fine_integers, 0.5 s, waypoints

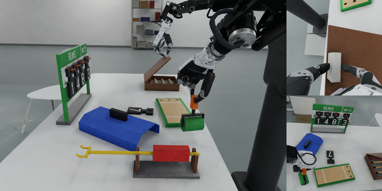R 427 -310 179, -43 40 -81, 90 16 -40, 14, tips -1 109 196, -2 157 203, -11 117 143, -31 122 144, -48 130 145. L 333 204 132, -1 6 -100, 30 -95 -6, 18, tips 26 107 197, 28 157 205, 31 119 145, 49 121 142, 66 128 140. Camera 427 808 370, 10 -93 -36, -99 -11 1
42748,-31046,17852,-17144,-18324,1,1399,-58,10896,19566,-174,15705,20331,-1097,11709,14329,-3055,12202,14437,-4793,12963,14460,33338,20415,13246,-30426,-4694,-18,1760,2629,10707,19683,2804,15683,20511,3117,11885,14548,4946,12101,14198,6620,12817,13975

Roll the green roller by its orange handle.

42745,-31057,17845,-17142,-18316,18,672,-60,10848,19575,-174,15706,20331,-1097,11709,14329,-3053,12203,14431,-4793,12963,14460,33100,21153,10138,-30410,-4823,97,0,2629,10701,19684,2803,15645,20497,3117,11885,14548,4946,12101,14198,6619,12817,13973
